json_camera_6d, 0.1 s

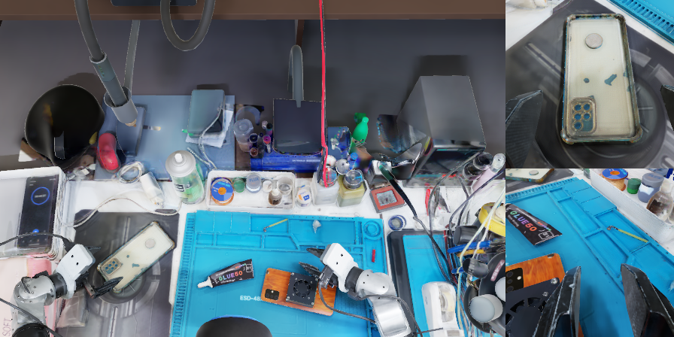R 118 195 989, -77 -26 59, 55 -74 38, 28. L -319 210 991, 61 -19 77, 65 67 -35, 82. Camera 1043, -2 -45 -89
{"right": {"position": [0.118, 0.195, 0.989], "rotation": [-0.335, -0.615, -0.714, 0.547, -0.744, 0.384], "gripper": 0.028}, "left": {"position": [-0.319, 0.210, 0.991], "rotation": [0.446, -0.715, -0.538, 0.652, 0.672, -0.353], "gripper": 0.082}}

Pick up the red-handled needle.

{"right": {"position": [0.179, 0.184, 0.989], "rotation": [-0.224, -0.666, -0.711, 0.799, -0.543, 0.257], "gripper": 0.024}, "left": {"position": [-0.319, 0.210, 0.991], "rotation": [0.447, -0.715, -0.538, 0.651, 0.672, -0.352], "gripper": 0.082}}
